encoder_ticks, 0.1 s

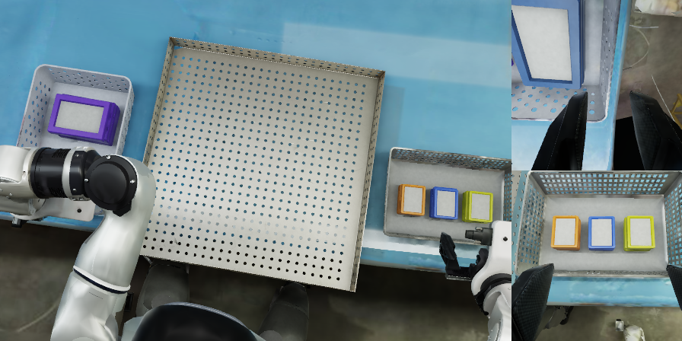R joints 11 -86 -25 -2 71 56 23, 270 -340 139, 61 12 -78, 16 -99 -3, 85. L joints -107 17 110 -17 -64 -72 20, 160 319 109, -2 20 -98, -99 -12 -1, 30. Camera 135 -35 966, 19 5 -98, 25 -97 0
2170,1068,1768,2031,2854,2680,2304,85,832,2245,3298,1855,1317,1225,2276,30

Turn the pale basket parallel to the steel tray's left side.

2170,1068,1768,2031,2854,2680,2304,85,829,2246,3296,1857,1322,1224,2272,31
